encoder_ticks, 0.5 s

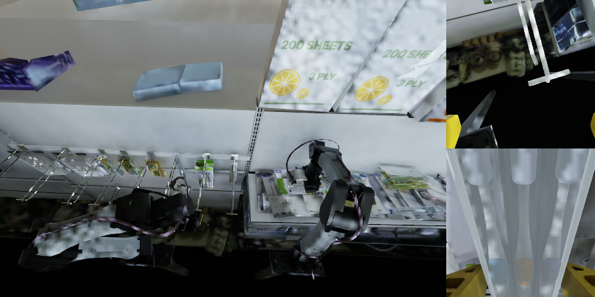R joints -12 101 78 -66 5 -104, 313 -388 109, -1 -8 -100, 100 4 -1, 52. L joints -72 59 68 -79 -17 -55, 107 137 238, 38 -22 -90, -26 -96 13, 94. Camera -99 -8 882, 62 2 -79, 5 -100 1
1917,3199,2931,1300,2100,868,52,1229,2720,2825,1149,1856,1421,94

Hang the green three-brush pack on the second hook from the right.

1972,3089,2937,1215,2079,990,11,1229,2720,2825,1149,1856,1421,94
